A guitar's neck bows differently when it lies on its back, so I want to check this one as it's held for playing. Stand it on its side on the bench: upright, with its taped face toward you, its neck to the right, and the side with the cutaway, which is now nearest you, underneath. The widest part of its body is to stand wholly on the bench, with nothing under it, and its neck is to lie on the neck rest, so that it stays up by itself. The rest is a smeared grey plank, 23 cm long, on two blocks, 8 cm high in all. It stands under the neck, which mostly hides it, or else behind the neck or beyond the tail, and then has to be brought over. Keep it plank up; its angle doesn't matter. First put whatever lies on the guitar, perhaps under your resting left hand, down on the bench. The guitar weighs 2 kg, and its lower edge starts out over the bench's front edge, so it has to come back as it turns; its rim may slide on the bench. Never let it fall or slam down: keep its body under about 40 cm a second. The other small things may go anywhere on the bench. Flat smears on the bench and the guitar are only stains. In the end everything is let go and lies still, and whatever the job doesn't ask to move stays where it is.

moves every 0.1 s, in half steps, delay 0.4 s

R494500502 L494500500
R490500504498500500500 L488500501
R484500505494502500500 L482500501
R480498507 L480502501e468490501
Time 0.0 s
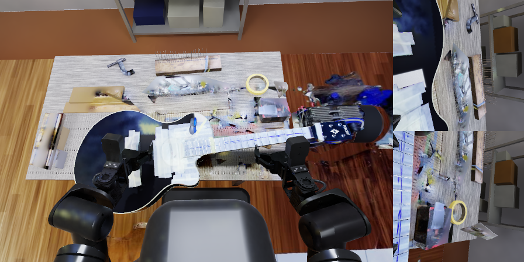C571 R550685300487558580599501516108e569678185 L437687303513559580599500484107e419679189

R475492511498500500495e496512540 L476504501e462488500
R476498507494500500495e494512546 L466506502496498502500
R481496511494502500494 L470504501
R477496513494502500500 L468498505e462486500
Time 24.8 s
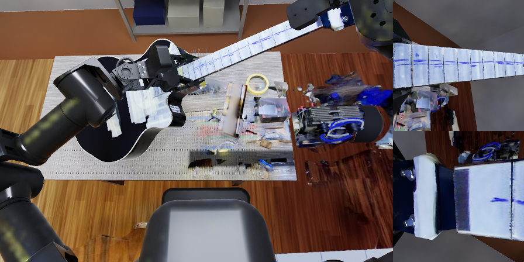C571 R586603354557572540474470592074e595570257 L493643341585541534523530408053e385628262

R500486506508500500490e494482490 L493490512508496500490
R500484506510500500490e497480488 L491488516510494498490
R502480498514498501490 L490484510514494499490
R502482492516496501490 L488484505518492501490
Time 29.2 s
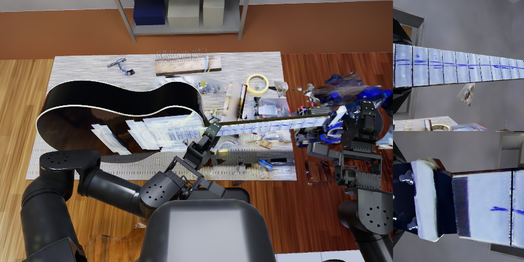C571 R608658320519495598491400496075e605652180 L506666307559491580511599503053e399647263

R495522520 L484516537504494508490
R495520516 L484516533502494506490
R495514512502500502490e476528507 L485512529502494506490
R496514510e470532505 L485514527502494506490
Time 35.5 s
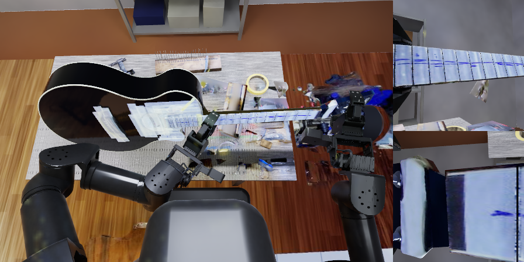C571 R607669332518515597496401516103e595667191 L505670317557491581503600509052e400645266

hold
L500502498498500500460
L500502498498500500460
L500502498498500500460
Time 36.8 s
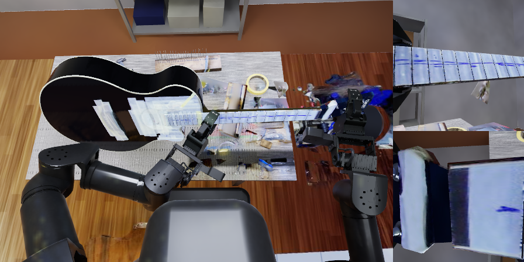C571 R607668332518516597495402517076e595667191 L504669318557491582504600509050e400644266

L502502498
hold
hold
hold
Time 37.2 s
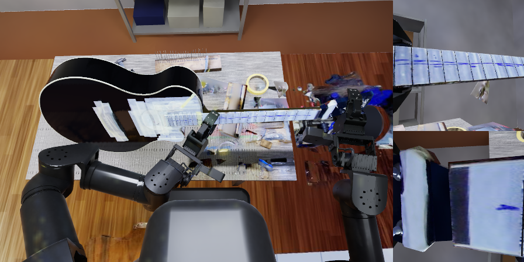C571 R607668332519516597495402517076e595667191 L504669318557491582504600509050e400645265

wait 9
R500498498502500500490 L502502494502500500490
R500498496504500500490 L502502492
R499498488508498500490 L503502484508500500490
R499496482512498501490 L501504478512498499490
R501498476514498501490e473510473 L503506472516498499490
R501498472516498501490e471510471 L503510468518498501490
R503500470518498501490 L504512466520498501490
R501500474516498499490 L503512470518500501490
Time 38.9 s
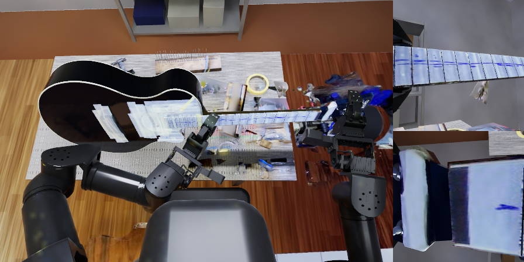C571 R607668331518511598495401512076e593668189 L504669315557487581504599513050e401646265

R503504482510500498490 L503510482510500500490
R503504486508500500490 L503508486510498500490
R501502486508498500490 L503508484510498500490
R501502486508498498490 L503508486510498502490e505524482
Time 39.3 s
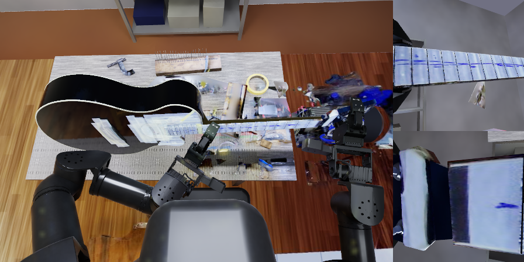C571 R607666325516498599495400499075e589669184 L504670309555476580504596526050e404651264

R501502488 L502506490506500502490e501520482
R500502490504500500490 L498506492506498500490
R498502490506498500490e484506495 L498504492508498498490
R500504490506498500490 L498506492508498500490
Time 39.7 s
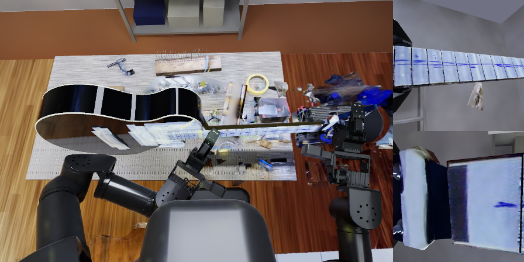C571 R607667322516491598495400491075e587669181 L505672305555470578504594533050e406654262

R500504494 L498504496506498500490
R498500496504500498490 L498502498
hold
Le496508490
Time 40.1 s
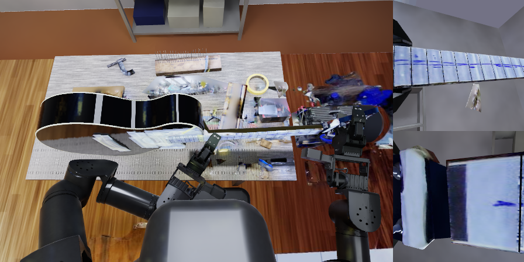C571 R607667320516486598496401487075e585669180 L505673303555467576504593537051e407657260

Le496508490
L496502502
hold
hold
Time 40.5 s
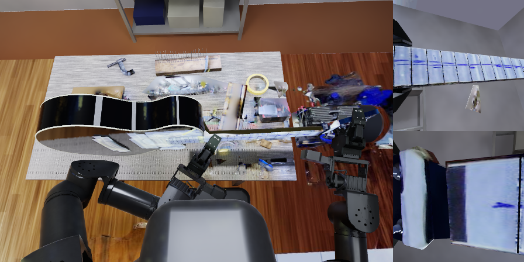C571 R607667319516484597495401484074e583670180 L505673302555465576504592539050e407658259

L498502502502498502537
L498502502502498502537
L498504502500500502531
L498504502498500502512
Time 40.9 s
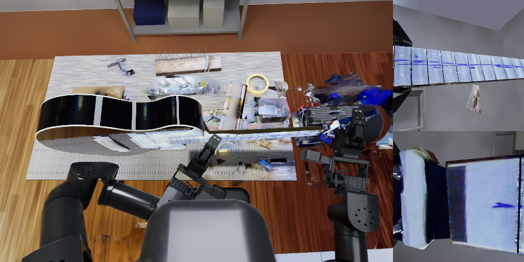C571 R607667319516484597495401484074e583670180 L505673302555465576504592539050e407659258

L498502502
hold
hold
hold
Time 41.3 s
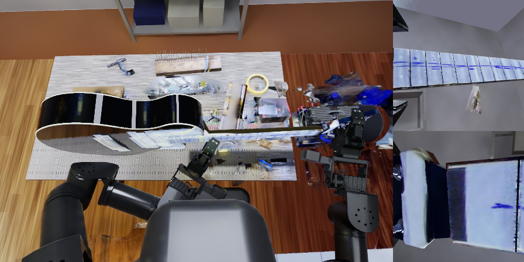C571 R607667319516484597495401485074e583670180 L505673302555465576504592540085e407659258

L494504492
L489508485
L475518469
L464524456498498500500
L442534449488494501500e453516442
L424538448480490503500e437508431
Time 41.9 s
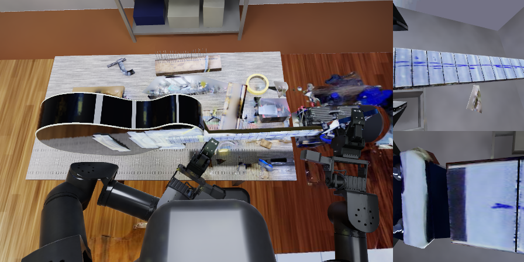C571 R607667319515484597495401485074e583670180 L505673301555465576503591540086e406659257

L404546453470486505500
L396544455464484504500
L390546465464482504490
L387546473466482504490
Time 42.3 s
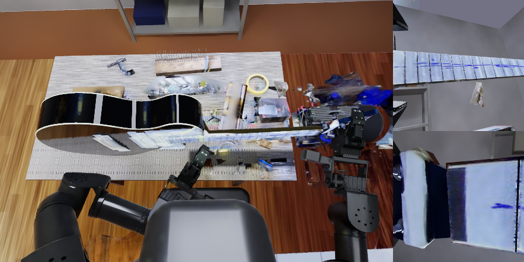C571 R607667319515484597495401485074e583670180 L495677293553468579502593537086e399661249

L387546485468482505474e424442418
L386548493468484505479e431432425
L382550499468484505467
L384546503472484505477
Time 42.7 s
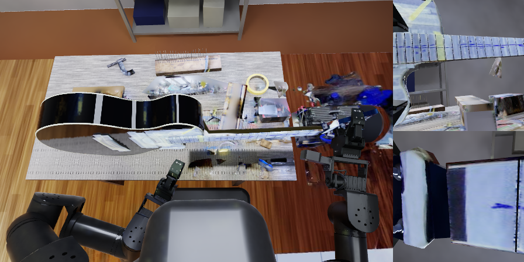C571 R607667319515484597495401485074e583670180 L473687285544491590495599513081e383655235

L386544503474484505467
L386544503472484505477
L393542511474486505476
L399538519480486505486
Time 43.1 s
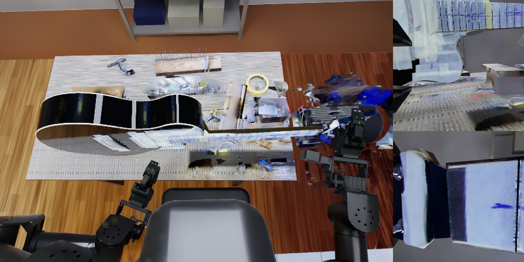C571 R607667319515484597495401485074e583670180 L449698284533515593492599488046e370641222

L421528530486490505487
L440522535490494504494
L462510532496496502500
L475506523
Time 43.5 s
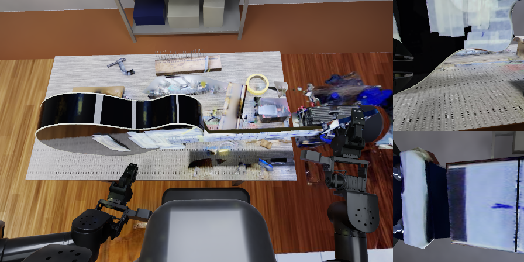C571 R607667319515484597495401485074e583670180 L426709284522535591492594466011e364626216

L489502512
L494500506
hold
hold
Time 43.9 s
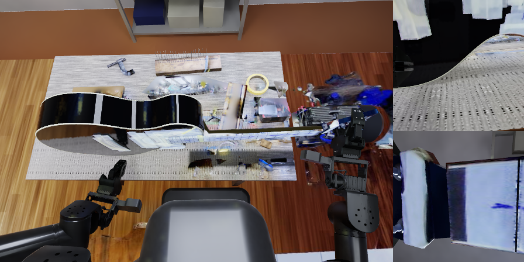C571 R607667319515484597495401485074e583670180 L416713289517542589491591459000e363622215

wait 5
L500500504
L502500508
L501500516
L503500524
R502500508 L503498528
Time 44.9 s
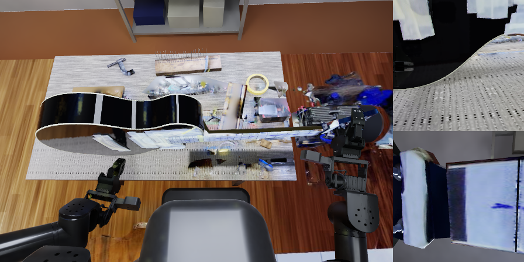C571 R607667319516484597495401485074e583670180 L415713291517542589491591459000e363622216

R501500514 L505498528
R501500522 L505500526
R501500526 L503496532
R501500528 L503494532
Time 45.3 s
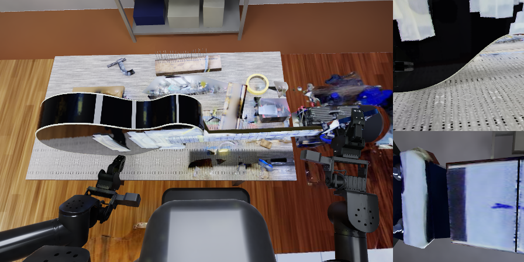C571 R607667319515484597495401485074e584670180 L414713294517542589491591459000e363622216

R503502530 L503494532
R503502530 L503494532
R503502528e491514530 L502494534
R501502528e487516529 L501494532
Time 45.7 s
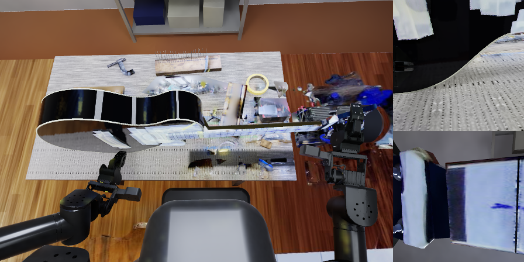C571 R607667324515484597495401484074e584671184 L415714299517543589491590458000e363624218

R503504528 L501494532
R503504526 L503494532
R501502526 L503494530
R501502520 L501494524
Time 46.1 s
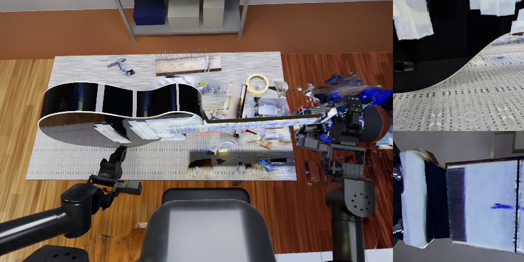C571 R607667329515484597495401484074e584673189 L415714304517543589491590458000e364625220

R501502514 L501494518
R502502506e488508509 L502494504
Re486508505 L502492492
R502504500 L501486468500500500514
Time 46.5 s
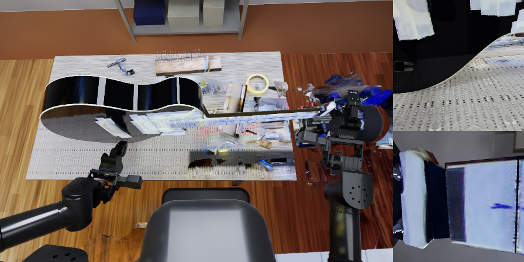C571 R607667334515484597495401484074e584675194 L415714308517543589491590458000e364626221

R502504500 L501488446498500500507
R502504500 L499482438498500500529
R502504500 L499478444498500500525
R502504500 L498482456498500500517
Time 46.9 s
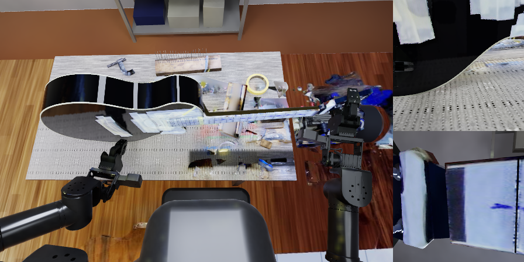C571 R607666336515484597495401484074e583676196 L415712308517542589491591459001e364625221

L498484464500500500540
L497484470500500500536
L499488474498500500524
L499488480498500500507
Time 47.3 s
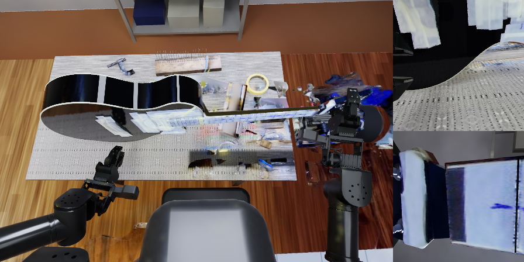C571 R607667336515484597495401484074e582676196 L414708298516542589491591459029e362619215

L499490484
L501494486
L503496486500502498514
L501494486500502498514
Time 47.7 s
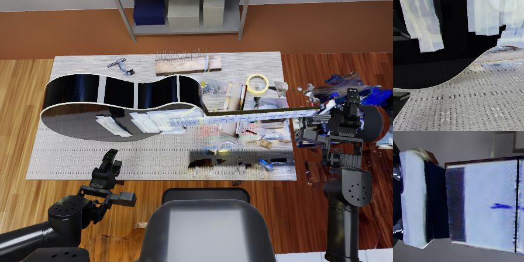C571 R607667336515484597495401484074e582676196 L413704293516542589491591459066e362615212

L499494486500500500509
L503494486
L502498490
L500500494
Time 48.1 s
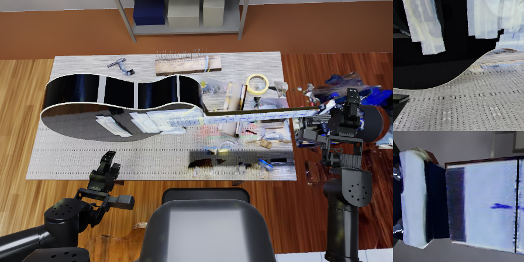C571 R607667336515484597495401484074e582676196 L412703291517542589491591459075e362613210

L502502496
L502502496
L504502496
L504502496
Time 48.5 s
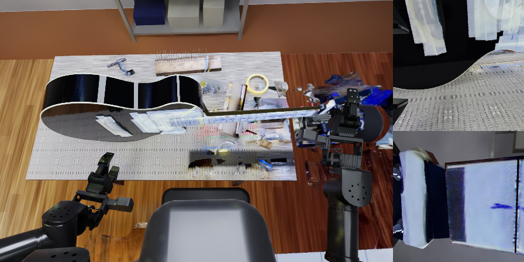C571 R607667336515484597495401484074e582676196 L412702290516542589491591459080e362611210

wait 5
R502508502500500502490
R504518502
R510538502500500506490
R514554505500498508490
R514564505500498510490
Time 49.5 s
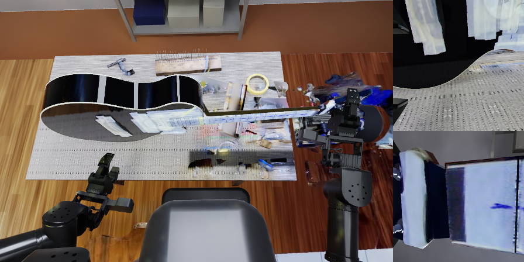C571 R607667336515484598495401484074e582676196 L412702289517542589491591459080e362611210

R514566507500500510490
R510548506500500508490
R508550504500500508490
R510562502500500510490
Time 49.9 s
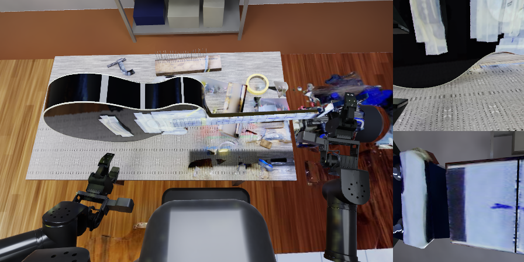C571 R609676336516485598500401485074e582676198 L412702289517542589491591459080e362611210

R508552502500500508490
R506552504500498508490
R506562504502498510490
R506552504500500508490e485508527
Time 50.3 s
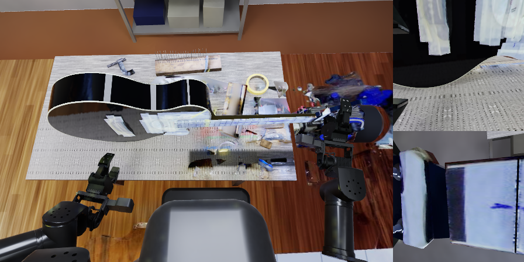C571 R612688337517486598506401485074e582677201 L412702289517542589491591459080e362611210

R504544504500500506490e483508527
R504546502500500508490
R504544502500500508490
R500526504
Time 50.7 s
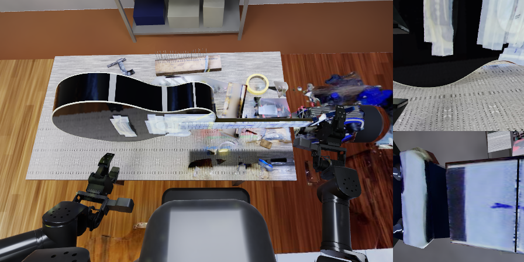C571 R614701337517488598512402486074e582677205 L412702289517542589491591459080e362611210

R500520504
R500520504502498504490
R500516504e491502522
R500510504e489504518
